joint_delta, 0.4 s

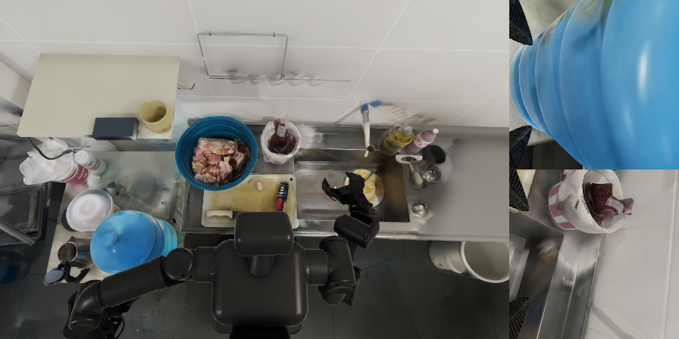R joints 20 -8 -27 -154 17 71 58, 375 -327 369, 78 23 -58, 29 -96 1, 95. L joints 90 69 -33 -79 92 -83 -19, -71 563 219, 69 0 -72, 4 -100 3, 91. Camera 41 12 1506, 29 1 -96, 1 -100 0

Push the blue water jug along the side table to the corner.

L503455587541462550472501
